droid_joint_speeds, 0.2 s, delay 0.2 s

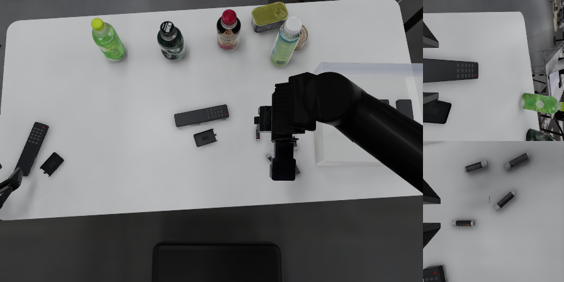R joints -73 -27 97 -64 42 -38 52, 500 -132 94, 15 0 -99, 1 100 0, 23. L joints 4 67 -43 -63 68 -26 -22, 386 537 66, 81 -24 -53, -29 -96 0, 54. Camera 304 1 853, 20 2 -98, 1 -100 -2

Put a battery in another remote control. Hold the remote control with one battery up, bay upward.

[0.01, 0.03, 0.01, 0.04, 0.01, 0.00, -0.01, 0.79, 0.00, 0.00, 0.00, 0.00, 0.00, 0.00, 0.00, 0.49]
